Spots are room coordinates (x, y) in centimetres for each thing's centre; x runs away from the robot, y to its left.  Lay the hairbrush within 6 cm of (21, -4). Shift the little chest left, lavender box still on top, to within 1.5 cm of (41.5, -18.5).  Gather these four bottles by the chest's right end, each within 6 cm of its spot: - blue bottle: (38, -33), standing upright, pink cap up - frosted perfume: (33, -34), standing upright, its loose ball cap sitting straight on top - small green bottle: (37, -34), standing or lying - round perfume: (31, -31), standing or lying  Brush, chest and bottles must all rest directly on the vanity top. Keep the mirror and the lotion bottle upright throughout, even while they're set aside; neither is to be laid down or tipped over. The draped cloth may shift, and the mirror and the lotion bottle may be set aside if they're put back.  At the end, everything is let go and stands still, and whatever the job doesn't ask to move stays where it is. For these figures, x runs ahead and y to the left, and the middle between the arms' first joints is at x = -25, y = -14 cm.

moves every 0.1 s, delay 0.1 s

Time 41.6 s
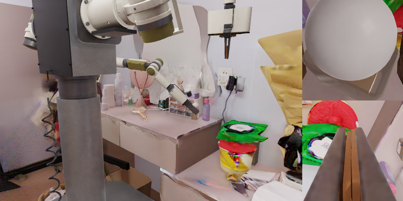C511 R575498453504600508408501540000 L561566503574567498497500400054

L509511497
L503509499
L500509499
L500505499
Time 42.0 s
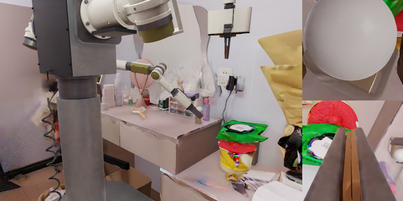C511 R575498453504600508408501540000 L563570502574568498497500400054

hold
L500500500500501500514
L500500500500501500513
L500500500500500500507
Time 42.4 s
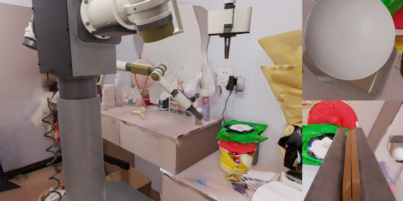C511 R575498453504600508408501540000 L563570501574567497496500400068

hold
hold
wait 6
L493495501
L486489501
